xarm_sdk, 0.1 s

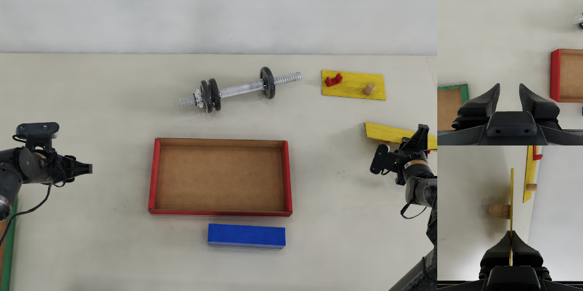R 428 -492 51, 79 -26 -56, 56 -7 83, 3. L 300 338 142, 35 0 -94, 1 -100 1, 39. Camera 11 0 909, 42 0 -91, 2 -100 1
right.set_servo_cartesian([428.4, -491.6, 51.4, 124.1, 5.2, 75.1])
right.set_gripper_position(26)
left.set_servo_cartesian([300.1, 337.6, 142.4, 179.5, -20.5, 0.9])
left.set_gripper_position(336)

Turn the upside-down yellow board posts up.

right.set_servo_cartesian([398.8, -478.9, 90.4, 123.2, 3.9, 74.0])
right.set_gripper_position(0)
left.set_gripper_position(337)
